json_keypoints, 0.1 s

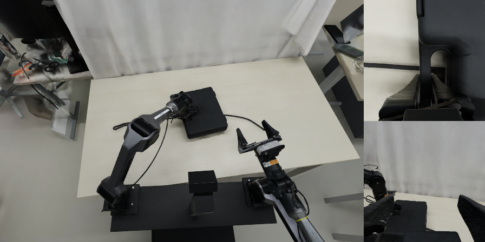R 198 -249 282, 97 26 6, 25 -97 1, 100. L 398 10 34, 16 3 -99, 20 -98 1, 14. Camera -102 25 956, 45 -1 -89, -5 -100 -1
{"right": {"points": [82.2, -279.9, 275.3, 182.7, -191.4, 281.4, 213.3, -307.2, 283.2]}, "left": {"points": [378.9, 6.6, 152.2, 401.7, -7.1, 33.9, 394.8, 26.6, 33.6]}}

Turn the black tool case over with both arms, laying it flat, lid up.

{"right": {"points": [100.8, -267.3, 307.5, 192.3, -171.4, 328.4, 233.8, -283.0, 315.0]}, "left": {"points": [380.6, 5.9, 213.4, 407.6, -6.2, 96.7, 403.6, 13.3, 95.4]}}
